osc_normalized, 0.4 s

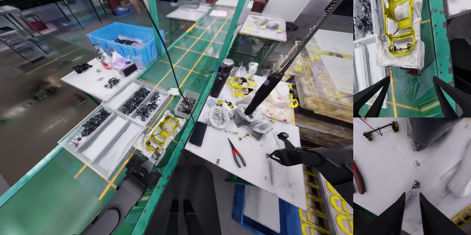R 311 -473 49, 17 6 -98, 18 -98 -3, 29. L 263 164 98, 48 2 -88, -53 -79 -31, 93. Base. Camera 220 25 599, 51 1 -86, 1 -100 -1

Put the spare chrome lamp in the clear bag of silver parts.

[0.011, -0.030, -0.016, -0.011, 0.001, -0.014, 0.37, 0.000, 0.000, 0.000, 0.000, 0.000, 0.000, -0.88, 0.000, 0.000, 0.000]
